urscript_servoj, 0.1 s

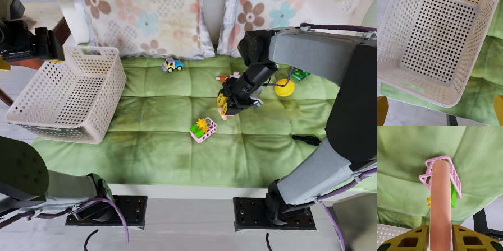R joints 12 94 69 -62 -25 84, 280 -100 121, -2 43 -90, -95 -30 -11, 16. L joints 28 76 98 -84 5 12, 247 348 319, 45 14 -88, 27 -96 -2, 93. Camera -83 1 570, 55 1 -83, 2 -100 0
servoj([0.2068, 1.6352, 1.2106, -1.0751, -0.4341, 1.4655]) # right
rq_move(210) # right
servoj([0.4964, 1.3302, 1.7086, -1.4644, 0.0918, 0.2085]) # left
rq_move(1) # left

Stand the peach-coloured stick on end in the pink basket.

servoj([0.1836, 1.6357, 1.1666, -1.0297, -0.6827, 1.5941]) # right
rq_move(255) # right
rq_move(0) # left
